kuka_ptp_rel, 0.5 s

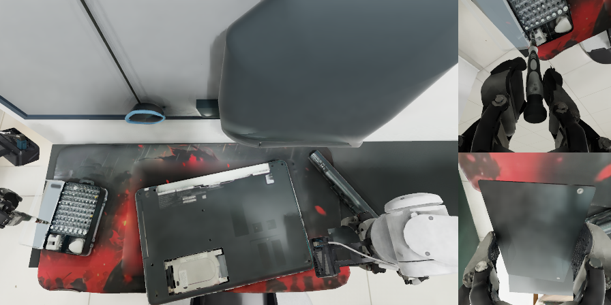R joints 20 -24 -51 -133 -40 -21 59, 221 -256 74, 0 -1 -100, 99 14 0, 80. L joints -38 4 40 -120 2 -8 -83, 264 398 198, -7 -4 -100, -55 -83 8, 16. Camera 187 9 760, 33 1 -94, 0 -100 -1

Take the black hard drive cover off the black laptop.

R: PTP_REL {A1 3.66, A2 18.05, A3 -2.41, A4 1.37, A5 -10.64, A6 -16.25, A7 -2.40}
R: GRIP(60.0)
L: GRIP(0.0)
